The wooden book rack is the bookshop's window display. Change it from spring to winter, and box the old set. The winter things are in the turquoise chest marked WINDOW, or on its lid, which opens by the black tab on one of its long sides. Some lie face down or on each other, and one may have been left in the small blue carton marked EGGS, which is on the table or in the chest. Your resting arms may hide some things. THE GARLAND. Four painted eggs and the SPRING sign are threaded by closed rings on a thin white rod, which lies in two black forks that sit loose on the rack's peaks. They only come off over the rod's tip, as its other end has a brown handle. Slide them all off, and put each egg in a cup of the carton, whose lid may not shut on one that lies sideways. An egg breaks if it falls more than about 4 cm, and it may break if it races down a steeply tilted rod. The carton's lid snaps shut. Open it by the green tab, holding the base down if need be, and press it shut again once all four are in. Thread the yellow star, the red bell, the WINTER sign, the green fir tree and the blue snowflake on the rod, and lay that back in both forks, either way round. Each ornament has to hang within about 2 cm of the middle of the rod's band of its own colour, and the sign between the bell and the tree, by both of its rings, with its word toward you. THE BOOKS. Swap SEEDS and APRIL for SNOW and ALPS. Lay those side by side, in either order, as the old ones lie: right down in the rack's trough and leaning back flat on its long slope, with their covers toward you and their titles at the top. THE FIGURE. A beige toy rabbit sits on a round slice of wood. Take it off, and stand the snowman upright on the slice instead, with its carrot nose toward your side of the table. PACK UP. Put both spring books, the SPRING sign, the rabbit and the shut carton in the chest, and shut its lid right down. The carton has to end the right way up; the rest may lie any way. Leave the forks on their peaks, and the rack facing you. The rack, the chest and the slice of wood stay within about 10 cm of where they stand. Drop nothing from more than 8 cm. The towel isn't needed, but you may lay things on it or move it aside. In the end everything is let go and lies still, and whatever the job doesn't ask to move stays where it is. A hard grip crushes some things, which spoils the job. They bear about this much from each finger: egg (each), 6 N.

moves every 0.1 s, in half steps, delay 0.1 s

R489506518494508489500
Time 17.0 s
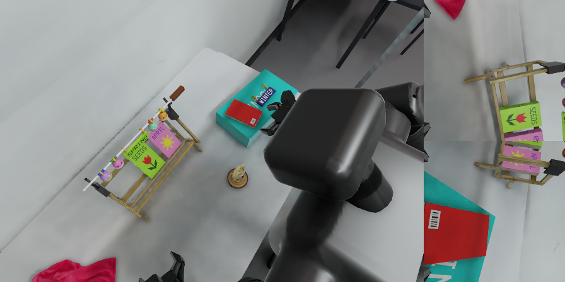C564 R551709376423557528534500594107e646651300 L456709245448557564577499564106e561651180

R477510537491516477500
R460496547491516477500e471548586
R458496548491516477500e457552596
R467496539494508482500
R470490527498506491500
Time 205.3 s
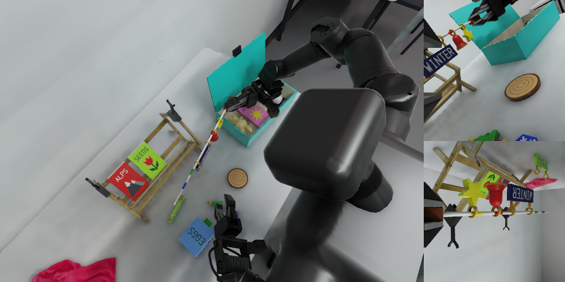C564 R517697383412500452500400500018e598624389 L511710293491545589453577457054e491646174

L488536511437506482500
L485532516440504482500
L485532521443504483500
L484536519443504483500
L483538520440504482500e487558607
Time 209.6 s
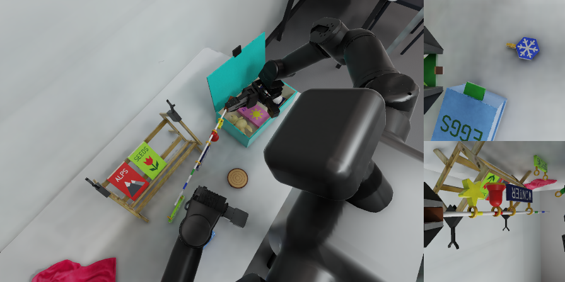C564 R517698383412500452500400500018e598625389 L490715285481598510461502408039e476653199

L411462439525506561490
L436482460518504549490
L465494483512502533490
L492498509507500517490
L511504519
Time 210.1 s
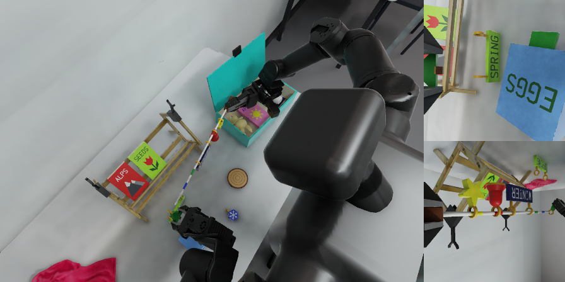C564 R517698383412500452500400500018e598625389 L472707278442576529457501410039e478644183

L510500517
L502498509
hold
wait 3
L503498510
L509496518497500502490
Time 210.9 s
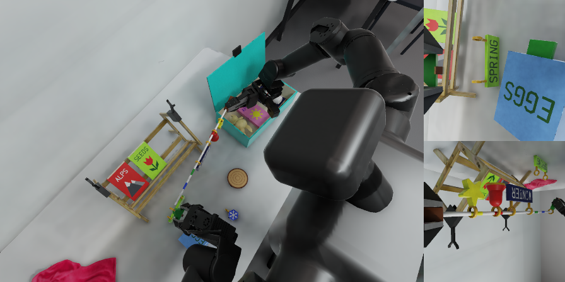C564 R517698383412500452500400500018e598625389 L473708280442576529457501410039e479647186

L512496526
L514498532
L516500535
L520498540
R491500482 L525498554
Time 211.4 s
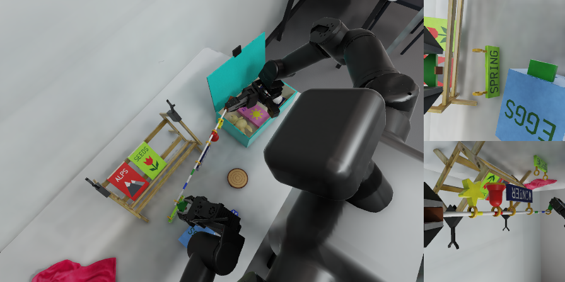C564 R517698383412500452500400500018e598624389 L477707287441576527457499410039e480653193

R482500461 L529498563
R480498460 L531498566e528546561
R486496471 L530496565e531544559
R495498486 L524502547
L517504533
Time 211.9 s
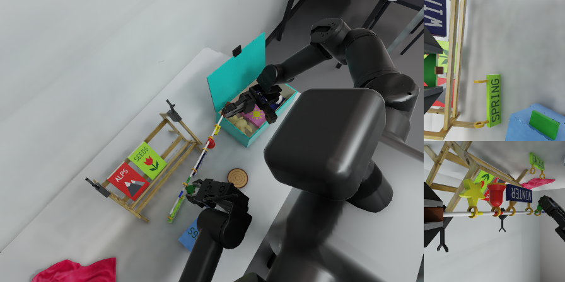C564 R513698376412500452500400500018e599624389 L483707302441576528457499410039e484663207

L506502515
L502500506
hold
hold
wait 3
L502498499500500500514
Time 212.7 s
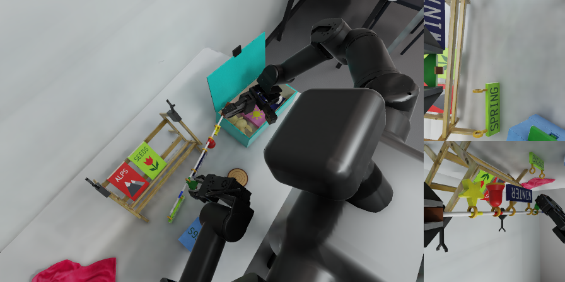C564 R513698376412500452500400500018e599624389 L485708305441576528457499410039e486665210

L502498499500500500514
L515480494500500500511
L529464486
L528480460490504480500
L519504434479508461500e482474451
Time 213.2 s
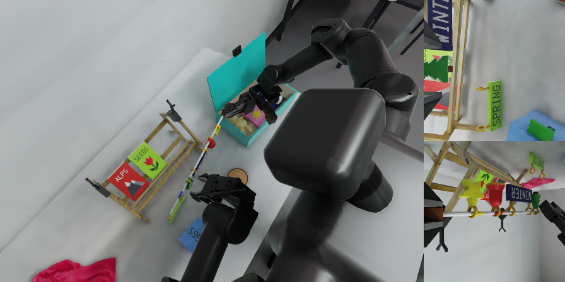C564 R513698376412500452500400500018e599624389 L489704302444578527456499410052e485664209

R491494522 L505526422473508453500e472464446
R483488545 L513546421468510444500
R477482559 L541566440466510448500
R477480557 L563576468468508454500
R482486543501502502490 L594580490474508455500
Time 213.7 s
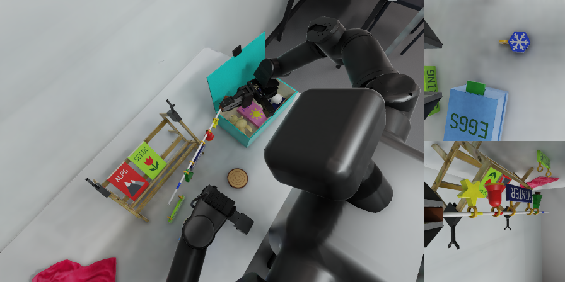C564 R511696384412500452500400500018e595624389 L498715285489599505447498415052e480658202

R485490531 L597576500477506462500
R492494513 L588564502482506469500e512522551
R496496505 L577552503485506473500e507516547
L544534502489504486500
L531522505494502489500
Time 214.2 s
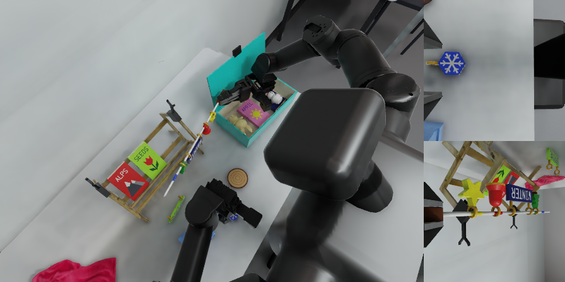C564 R509694389412500453500400500018e592625389 L519732284518598487442500419052e484664213

L517510503497502492500
L506504501
hold
hold
hold
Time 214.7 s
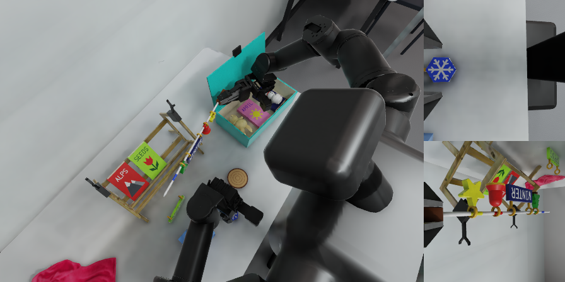C564 R509694389412500453500400500018e592625389 L522734284522596485441501419052e485665216

hold
L502518499
L502538499
L500550497
L503550498
L503538498
L503526498
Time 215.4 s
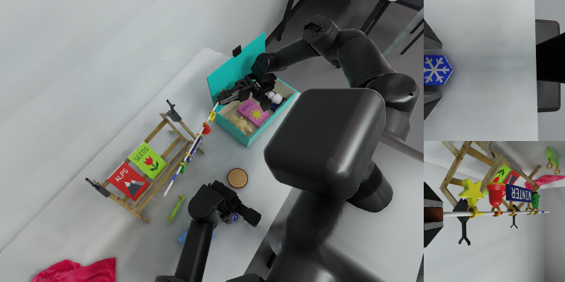C564 R509694389412500453500400500018e592625389 L523744285522596485441501419052e486666217

L502514499
L500506497
L502502499500500500477
L502504499500500500477
L502504499500500500485
